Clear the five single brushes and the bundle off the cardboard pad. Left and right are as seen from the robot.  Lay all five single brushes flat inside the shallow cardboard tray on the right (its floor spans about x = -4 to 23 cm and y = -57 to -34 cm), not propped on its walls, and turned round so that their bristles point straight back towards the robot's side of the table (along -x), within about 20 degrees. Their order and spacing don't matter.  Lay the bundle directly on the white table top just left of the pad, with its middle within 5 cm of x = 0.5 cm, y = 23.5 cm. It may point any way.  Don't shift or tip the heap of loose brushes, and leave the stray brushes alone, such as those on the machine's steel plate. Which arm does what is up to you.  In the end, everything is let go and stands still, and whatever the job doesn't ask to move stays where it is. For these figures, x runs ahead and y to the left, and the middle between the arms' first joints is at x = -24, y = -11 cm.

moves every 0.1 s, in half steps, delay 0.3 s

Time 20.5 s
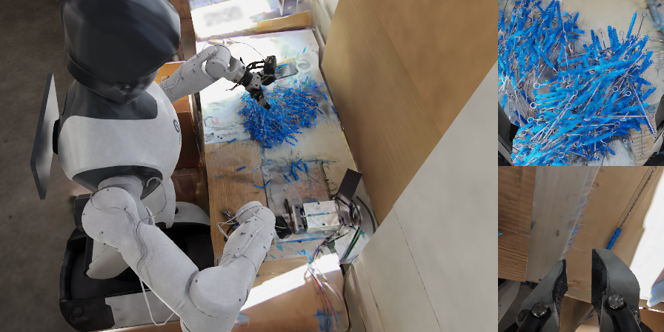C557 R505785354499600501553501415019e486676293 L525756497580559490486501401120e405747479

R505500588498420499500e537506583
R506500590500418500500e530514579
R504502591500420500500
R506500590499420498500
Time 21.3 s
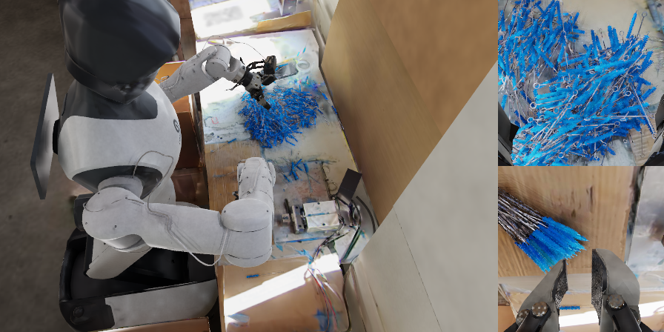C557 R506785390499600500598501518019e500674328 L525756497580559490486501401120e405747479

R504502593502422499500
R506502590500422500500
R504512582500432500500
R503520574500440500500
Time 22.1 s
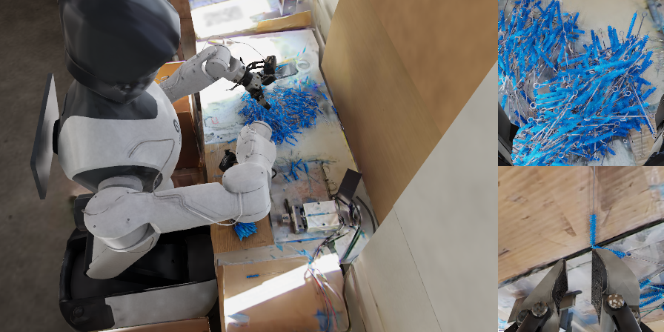C557 R508788423501600500532500595019e500684355 L525756497580559490486501401120e405747479

R509512495
R504506499e497496509
Re498494507
R504500499
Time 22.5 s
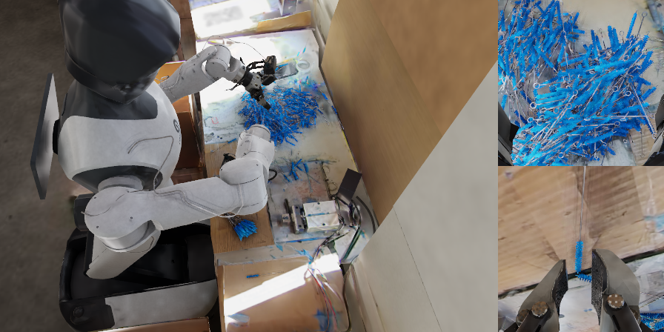C557 R507795426500600500526500597019e498687361 L525756497580559490486501401120e405747479

R504498499
hold
hold
hold
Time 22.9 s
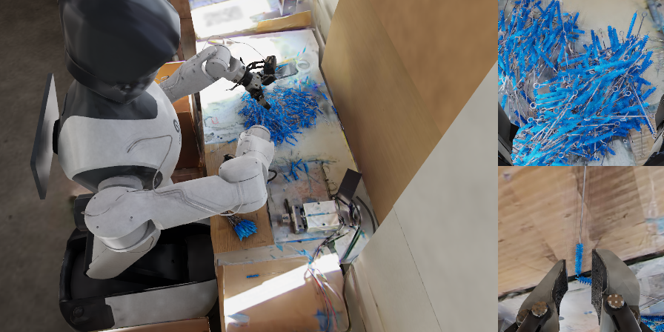C557 R507796426500600500526500597019e497687362 L525756497580559490486501401120e405747479

hold
R501506498499502498500
R499512498499506498500
R496514499498508501500e493492519
R496514499e492490521
R504512499
R504512499
R501512502
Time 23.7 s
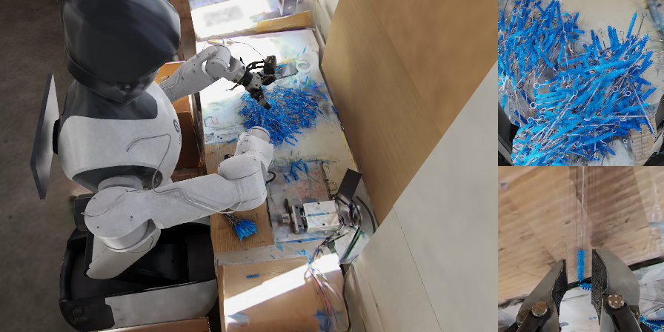C557 R506798426500600500529500596019e497687363 L525756497580559490486501401120e405747479

R501510502
R500508500e495492512
R500506500e494490514
R499506498
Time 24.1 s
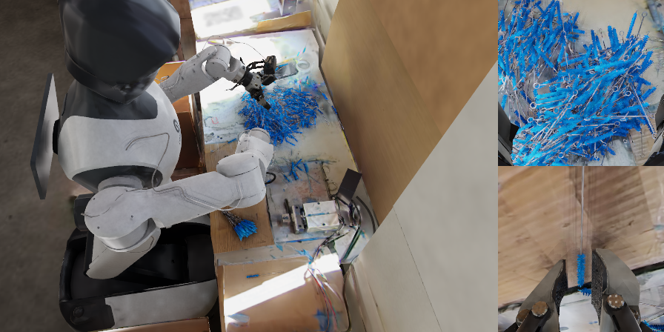C557 R507800425500600499530501595019e496687365 L525756497580559490486501401120e405747479

R500500500
hold
hold
hold
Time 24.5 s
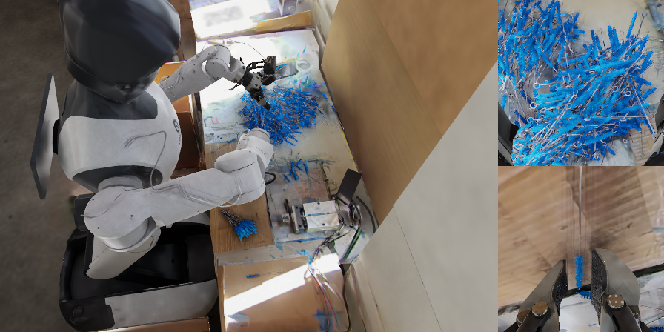C557 R507800426500600499530500596019e496686366 L525756497580559490486501401120e405747479

R500502500500500500495
R500502500500500500495
R500502500500500500494
R500500500500500500494
R500500500500500500495
R498500501500500500495
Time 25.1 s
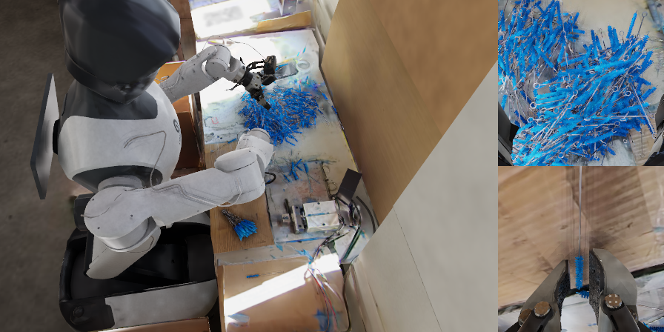C557 R507800426500600499530500596014e496685367 L525756497580559490486501401120e405747479

R498500501500500500495
R500500500500500500495
R500500500500500500495
R498500501500500500495
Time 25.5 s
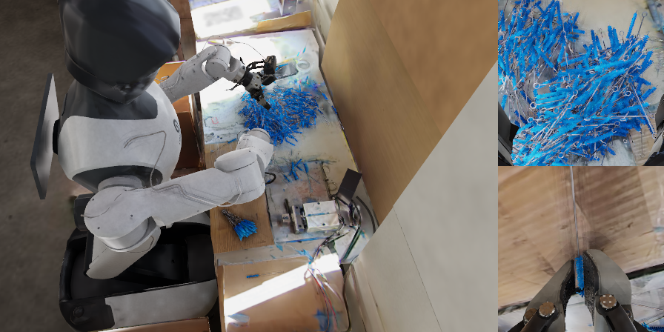C557 R507800426501600499530501595006e496685367 L525756497580559490486501401120e405747479

R496484501500500500495
R494470502500500500507
R492436494502508499500
R493412483502516499500
R499428448502546499500
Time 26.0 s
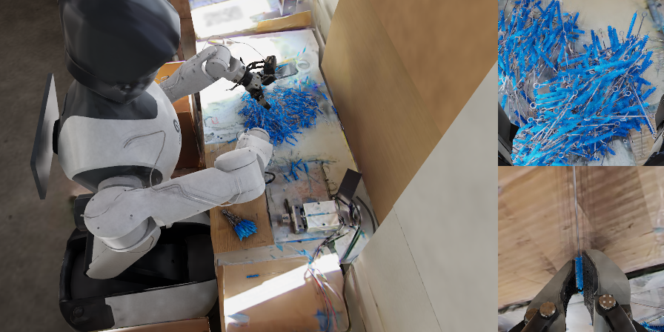C557 R506799426500600499530501595005e496683366 L525756497580559490486501401120e405747479

R504456415499572498500
R506482388498582499500
R505492390498582501500
R504498388498582501500
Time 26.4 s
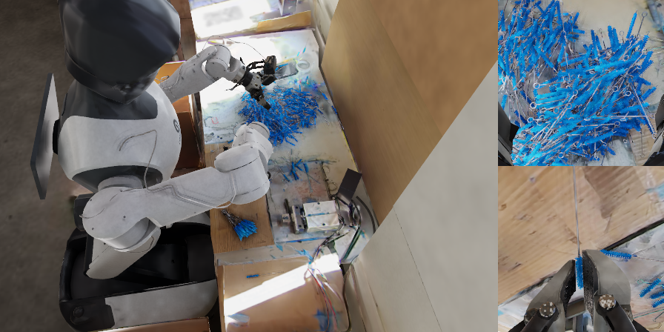C557 R505786419500600500552500585005e497672358 L525756497580559490486501401120e405747479

R503498391500582500500e508506387
R503498391501582502500e502514379
R498500394501584504500
R498500396501584502500
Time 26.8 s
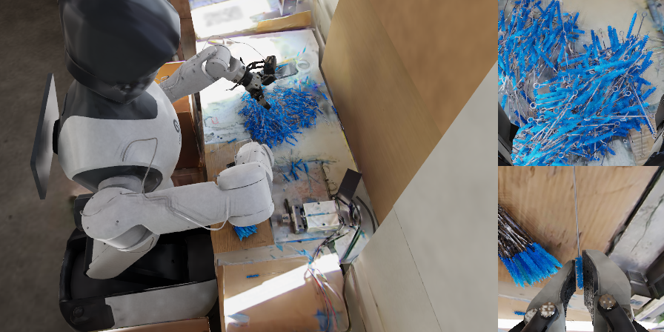C557 R506785397501600499591499540005e499667341 L525756497580559490486501401120e405747479

R500500394500584500500
R502500393500584500500e462524378
R502500395502582501500e451532377
R499500398503584503500
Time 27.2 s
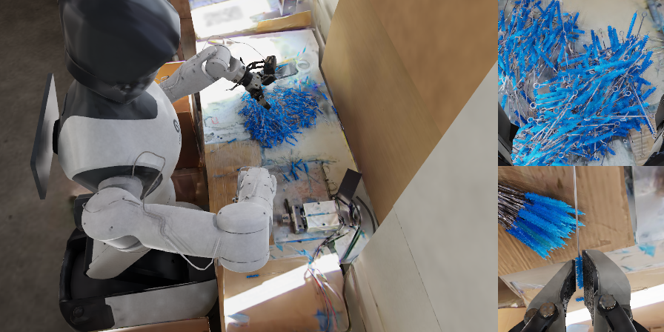C557 R507785376500600499598499480005e497669319 L525756497580559490486501401120e405747479

R499500398502584501500
R502504401502582499500
R502510401502580499500
R503530418500568500500e435548434
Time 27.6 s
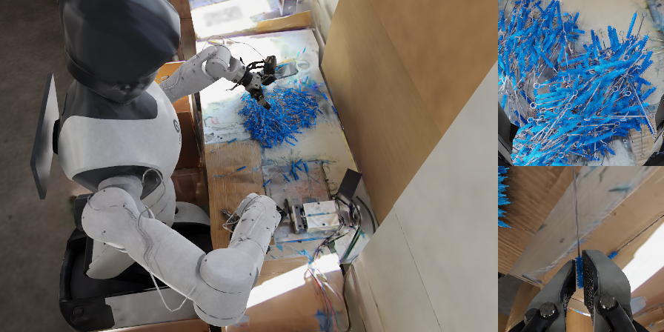C557 R507785354500600499570500428005e488674297 L525756497580559490486501401120e405747479

R502546430500556500500e451550454
R500552458502534501500
R498548478501516502500
R500536494
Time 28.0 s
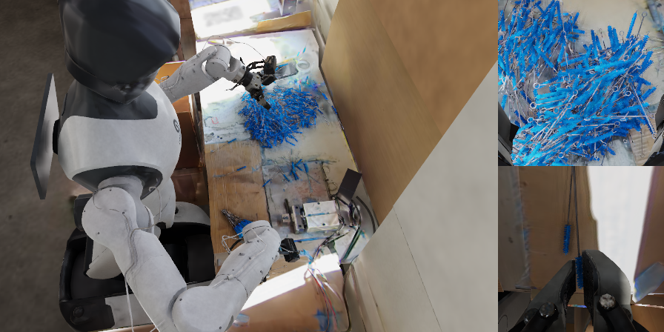C557 R508789336500600499525499403005e476680282 L525756497580559490486501401120e405747479

R499526498
R501516502
R501512502
R502506501
